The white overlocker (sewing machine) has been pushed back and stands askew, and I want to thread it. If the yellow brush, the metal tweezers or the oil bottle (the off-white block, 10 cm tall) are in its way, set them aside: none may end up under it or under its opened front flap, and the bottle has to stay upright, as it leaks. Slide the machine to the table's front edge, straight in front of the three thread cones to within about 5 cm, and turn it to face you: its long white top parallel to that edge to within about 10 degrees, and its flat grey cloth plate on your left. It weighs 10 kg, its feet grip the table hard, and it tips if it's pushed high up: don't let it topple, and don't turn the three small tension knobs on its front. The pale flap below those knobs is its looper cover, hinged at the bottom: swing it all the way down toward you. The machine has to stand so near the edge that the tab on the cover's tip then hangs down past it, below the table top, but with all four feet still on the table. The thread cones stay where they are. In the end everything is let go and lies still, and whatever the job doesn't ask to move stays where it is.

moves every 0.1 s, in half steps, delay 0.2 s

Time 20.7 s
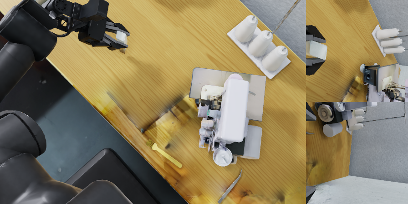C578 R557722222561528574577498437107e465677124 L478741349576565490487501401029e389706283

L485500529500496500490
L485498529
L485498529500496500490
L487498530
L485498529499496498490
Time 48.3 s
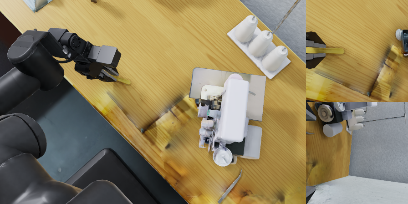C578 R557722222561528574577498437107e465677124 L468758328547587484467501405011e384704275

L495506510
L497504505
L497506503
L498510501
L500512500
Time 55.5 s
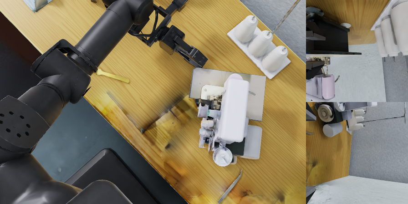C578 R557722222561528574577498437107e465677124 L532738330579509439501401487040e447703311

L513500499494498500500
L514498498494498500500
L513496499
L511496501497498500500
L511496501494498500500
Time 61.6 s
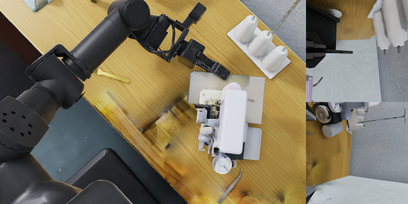C578 R557722222561528574577498437107e465677124 L545733320584508447501401487009e442707308

L480478467495496494491e449516481
L477478467495496494491
L485480471495500494491
L485480468496500493491
L483478465496498493491e461512476
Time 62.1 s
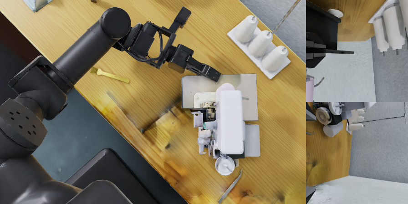C578 R557722222561528574577498437107e465677124 L539734319589508455503401488010e431711302

L478476463495496494491e454512471
L487476464495502494491
L488476462496502493491
L483476459496498493491
L479476457496496493491
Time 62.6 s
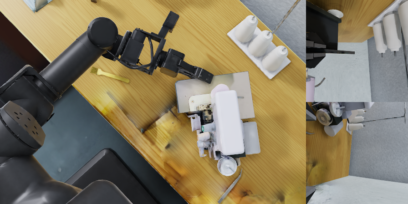C578 R557722222561528574577498437107e465677124 L535734318592509462505401488010e423714297

L490478458496502493491
L493476456495502491491
L488476452496498493491
L481476450495496494491
L489476454493502492491
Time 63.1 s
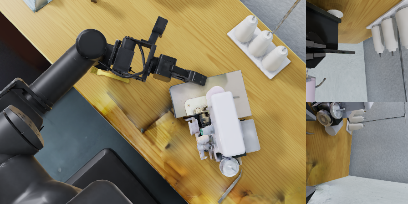C578 R557722222561528574577498437107e465677124 L530734316595509471506401487010e416716288

L492476451495502491491
L489474448496500493491
L487474445496498493491
L494476450495502491491
L494476447495504491491e472494474
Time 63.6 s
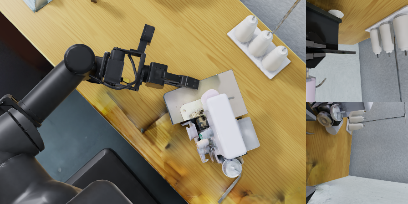C578 R557722222561528574577498437107e465677124 L526734314597510480508401488010e410718279

L488476444496500493491e464492468
L489474438496500493491
L498474443496504493491
L498474443496504493491
L494474439496500493491
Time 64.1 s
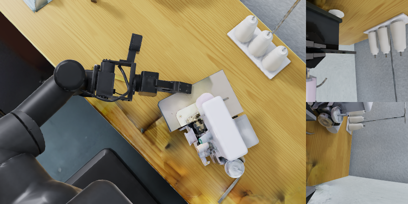C578 R557722222561528574577498437107e465677124 L521734311599510489509401489010e403717270

L490476434493498492491e462484459
L500478442493504492491e467484486
L501478438496506493491
L499474432496502493491
L498476428493500492491
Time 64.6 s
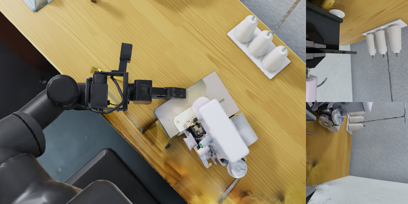C578 R557722222561528574577498437107e465677124 L517733308599510499510401490010e396714262

L505476435493506492491e476484484
L505476435495506491491e468480491
L502476426495502491491
L502478424493500492491
L511476430493506492491e480484486
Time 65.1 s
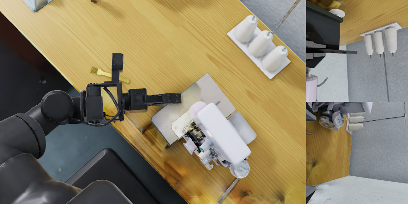C578 R557722222561528574577498437107e465677124 L514733304599510508511401491009e391710255

L509476428493506492492e475480493
L505478421493504492492
L503478418493502492492
L509480428493506492492
L511480427492506494492e476480494
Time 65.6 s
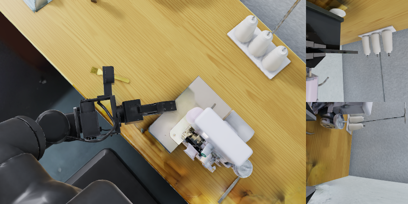C578 R557722222561528574577498437107e465677124 L510733299598510518511401491009e386705248

L508480424492502494492e474474491
L506480418493500492492
L512480429492504491492
L516480430491504492492e489486494
L512480426493502492492e483482493
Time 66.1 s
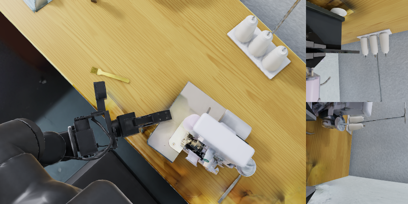C578 R557722222561528574577498437107e465677124 L507732293596510527512401493009e382700241

L507480420493500492492
L512480431493504492492
L516480436492504494492e492490494
L516478433493500492492e493490495
L515478429493498492492
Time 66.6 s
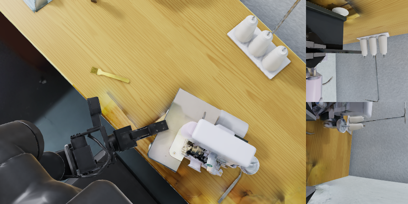C578 R557722222561528574577498437107e465677124 L505733287594510534512401495009e380696237

L518480439493502492492
L518482442493502492492e500498494
L516482439496498493492e500498494
L518480445496502493492
L519474467498508491492
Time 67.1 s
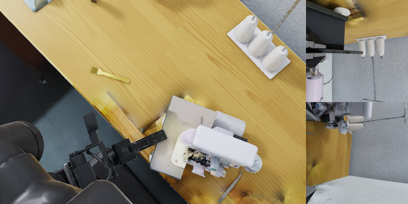C578 R557722222561528574577498437107e465677124 L504733280590511543513401498009e379694235

L518472487501512492492e489510539
L516472491501512492492e487512546
L516466500502508490492
L514460509504506489492
L511458512505506490492
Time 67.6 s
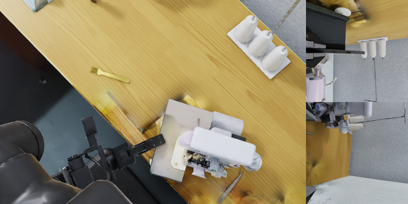C578 R557722222561528574577498437107e465677124 L503733278590511541513401498009e377694239

L508456522506506489491e492504533
L506452532508506488491
L512448532508502488491
L518442542509502486490
L525418553511510480489e495508552
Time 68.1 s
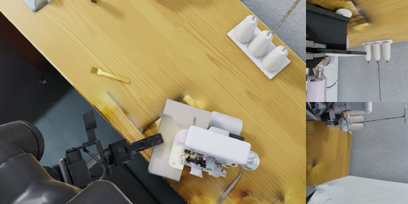C578 R557722222561528574577498437107e465677124 L501737279593515535516401500011e374693246

L520424560513510481489
L527418559513506478489e499510551
L529416573518504479490e505514549
L522426574517508483490
L515432563512506484490
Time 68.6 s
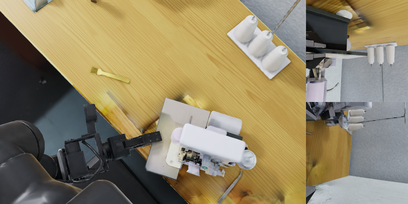C578 R557722222561528574577498437107e465677124 L501737282595515526516401501012e373693253

L522420555511510480490e497500558
L523426563515504481490
L526418570514508480490e504504560
L525426574517508483490
L526416576517508480490e507500569
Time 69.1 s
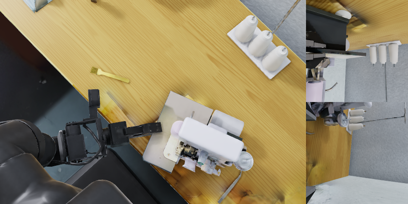C578 R557722222561528574577498437107e465677124 L501738287597515519516401500012e372693263

L524426577518502481490
L526426560510506478490e511502549
L528426563514508480490
L525436547511502482490
L529428549509508479490e512502545
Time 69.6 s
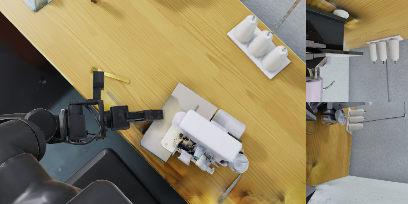C578 R557722222561528574577498437107e465677124 L502737295598514510515401496011e372692274

L529428552510510481490
L537418561509514477490e519498568
L531426557514506480490
L539422557509504477490e521504545
L540426561509508479490
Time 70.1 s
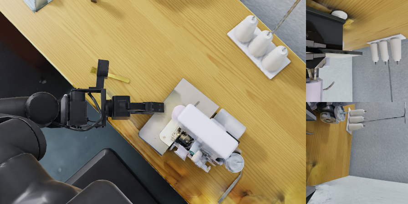C578 R557722222561528574577498437107e465677124 L503737299599515503515401494011e374691281

L541430557507508481490e528506550
L539426545509506479490
L553418558509510477490e536506559
L562416568510514478490e543508571
L573416577512520477490e557512590
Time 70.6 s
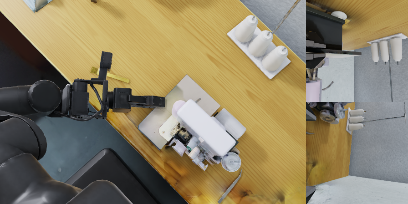C578 R557722222561528574577498437107e465677124 L503738303599514498514401494011e375691285

L584418578512526477490e568518603
L594418577510530478491e575522610
L602418578509532477491e580528619
L618420578509538477492e592536630
L626420578510542475492e598542643
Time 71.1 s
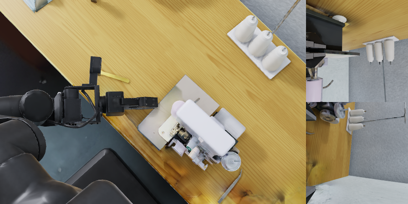C578 R557722222561528574577498437107e465677124 L499738303599515507515401495009e372689280

L639424578510546475500e607550651
L621420554513542478500e590536628
L645420554512550477500e605552645
L500500500500500500500
L500500500500500500500
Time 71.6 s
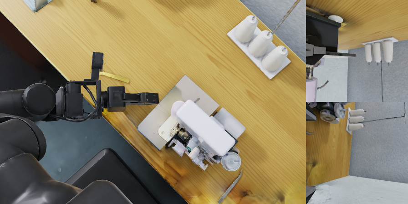C578 R557722222561528574577498437107e465677124 L500738306599513505513401498000e373690282

L501488528507494499500
L497494518
L497504500
L498504501
L498504501
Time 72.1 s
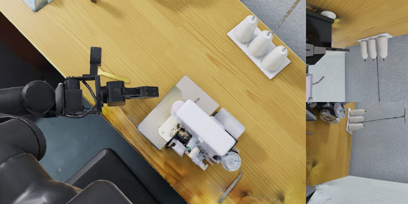C578 R557722222561528574577498437107e465677124 L500735310599511508512401494000e373690283

L498504501
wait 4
L494504490496506495532
L489506481495512491532
L486510481496514493524
L488508484496512493507
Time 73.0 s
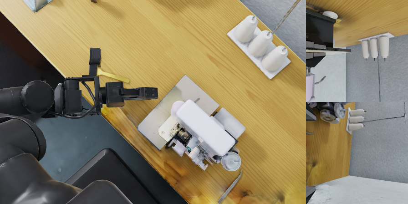C578 R557722222561528574577498437107e465677124 L499736308599509505509401495016e373689283

L490506485496512493500
L490504485496512495500
L492504488497510497500
L502502490499506496500
L509502492499504496500
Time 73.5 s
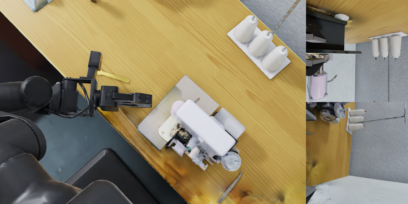C578 R557722222561528574577498437107e465677124 L495738304600503494503400498031e373688287

L512500492499504496500
L509500495
L509498498
L510498499
L511498501
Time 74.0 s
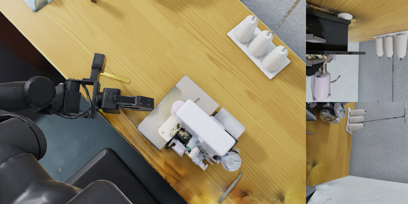C578 R557722222561528574577498437107e465677124 L497739302600501491501400499031e375690287

L511498501
L511498501
L511498501
L513498499
L507498499
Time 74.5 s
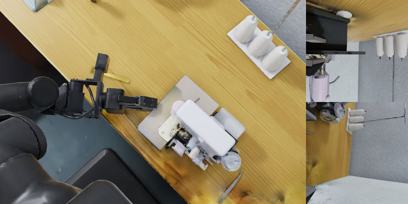C578 R557722222561528574577498437107e465677124 L499738302600501491501400499031e376691287

L507498499
L510498499
L511498501
L508498501
L506498500500502500469
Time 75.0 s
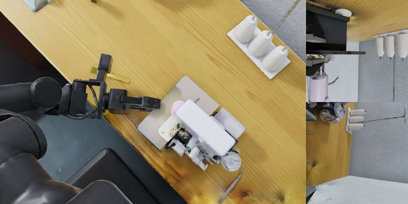C578 R557722222561528574577498437107e465677124 L501738301600501491501400499031e377693287

L503498500500502500469
L501498502500500500481
L501504502500500500493
L501504502500500500493
L500504503501500502493
